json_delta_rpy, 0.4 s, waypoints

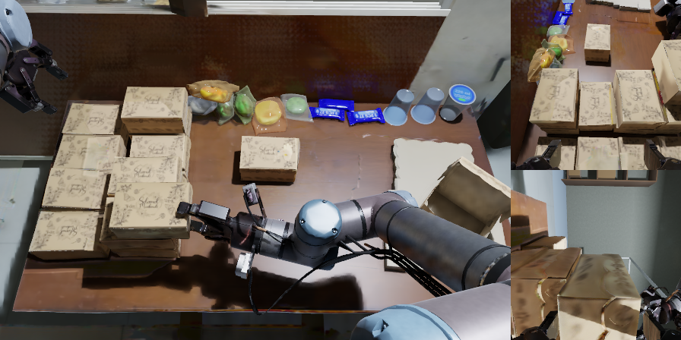R 361 159 181, 25 97 0, 0 0 100, 87. L 579 414 300, 0 -50 -87, -100 -1 1, 87. Camera 43 11 947, 49 -1 -87, 0 -100 1

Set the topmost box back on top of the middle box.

{"right": {"position": {"x": 3.1, "y": 11.3, "z": 0.6}, "rotation": {"roll": 0.0, "pitch": 0.0, "yaw": -0.1}}, "left": {"position": {"x": 0.0, "y": 0.1, "z": -0.2}}}
